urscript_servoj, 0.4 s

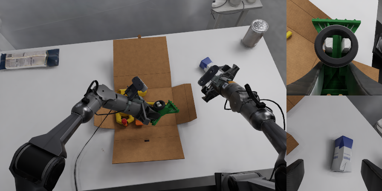R joints 16 82 -42 10 6 -55, 385 -287 154, 76 5 -65, 48 -71 51, 74. L joints -30 104 -72 -63 56 64, 272 -49 145, -11 -78 -61, -83 -27 50, 25. Camera -2 3 875, 43 -3 -90, -12 -99 -3
servoj([0.2823, 1.4368, -0.7299, 0.1767, 0.1123, -0.9574]) # right
rq_move(76) # right
servoj([-0.5248, 1.8236, -1.2499, -1.0986, 0.9746, 1.1237]) # left
rq_move(194) # left

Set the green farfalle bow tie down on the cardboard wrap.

servoj([0.1308, 1.7183, -1.0120, 0.3864, 0.3746, -0.9995]) # right
servoj([-0.5689, 1.9457, -1.2973, -1.0059, 0.8483, 1.4289]) # left
rq_move(255) # left
